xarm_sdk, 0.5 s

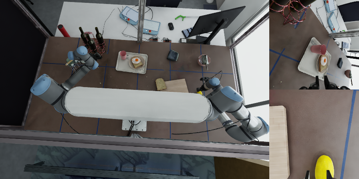R 325 -705 91, 0 -1 -100, 16 -99 1, 40. L 568 393 283, 37 -65 -67, 33 -58 74, 17. Camera -143 13 1584, 28 1 -96, 5 -100 1
right.set_servo_cartesian([325.4, -705.0, 91.4, 179.7, 0.2, 9.0])
right.set_gripper_position(390)
left.set_servo_cartesian([568.0, 393.3, 283.1, 132.1, 0.1, 29.6])
left.set_gripper_position(169)

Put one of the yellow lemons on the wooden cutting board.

right.set_servo_cartesian([311.4, -729.7, 94.3, 180.3, 0.1, 4.6])
right.set_gripper_position(392)
left.set_servo_cartesian([568.1, 393.3, 283.1, 132.1, 0.1, 29.5])
left.set_gripper_position(174)
